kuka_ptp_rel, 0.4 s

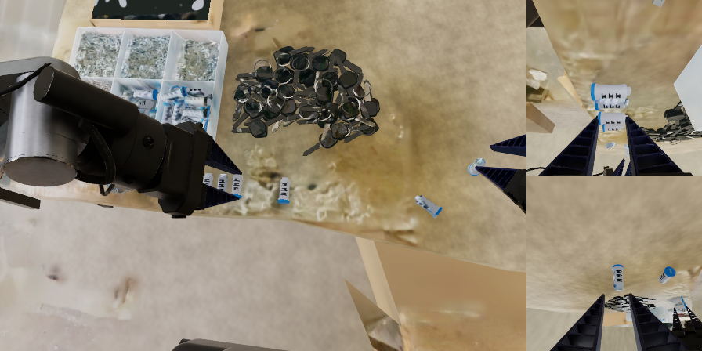R joints -10 -56 -16 -82 -89 87 20, 357 -382 52, 25 49 -84, -86 51 4, 33. L joints -63 45 -67 -108 76 55 -75, 304 -45 26, -2 -49 -87, 100 3 -5, 35. Camera 173 -202 715, 21 16 -97, 11 -98 -14

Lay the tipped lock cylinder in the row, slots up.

R: PTP_REL {A1 1.14, A2 2.16, A3 0.93, A4 -0.06, A5 1.74, A6 -2.65, A7 -0.32}
R: GRIP(34.5)
L: PTP_REL {A1 0.00, A2 -0.94, A3 -0.96, A4 0.67, A5 -1.65, A6 0.20, A7 -1.28}
L: GRIP(50.1)
